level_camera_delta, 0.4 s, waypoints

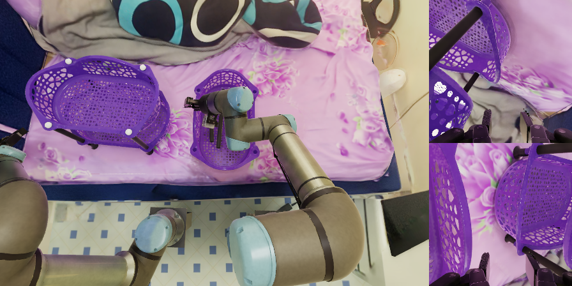R -108 835 388, -59 75 28, -79 -62 0, 44. L -768 802 267, 22 53 82, -89 45 -5, 35. Camera 1056, -1 96 27, 100 2 0

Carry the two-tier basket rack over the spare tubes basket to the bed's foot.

R408579529495499513500 L559612579507497495499
